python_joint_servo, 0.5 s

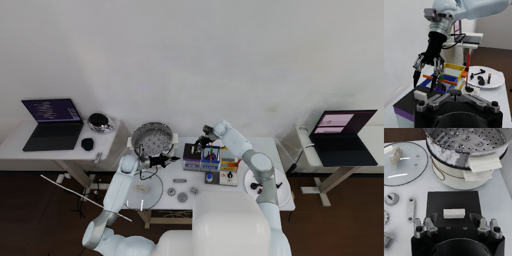R joints 25 80 -77 35 55 -18 -60, 680 35 215, 7 57 -82, 99 -12 -1, 67. L joints 36 -44 -11 -86 -31 19 64, 548 128 304, 31 -89 -34, -94 -33 0, 0. Camera -68 36 1339, 64 1 -77, 1 -100 -1
right.servo_j([0.441, 1.402, -1.351, 0.615, 0.966, -0.313, -1.042])
right.gripper.move(0.067)
left.servo_j([0.626, -0.768, -0.195, -1.505, -0.536, 0.324, 1.125])
left.gripper.move(0.000)

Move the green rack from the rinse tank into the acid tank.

right.servo_j([0.575, 1.005, -1.266, 1.377, 1.579, -0.728, -0.058])
right.gripper.move(0.050)
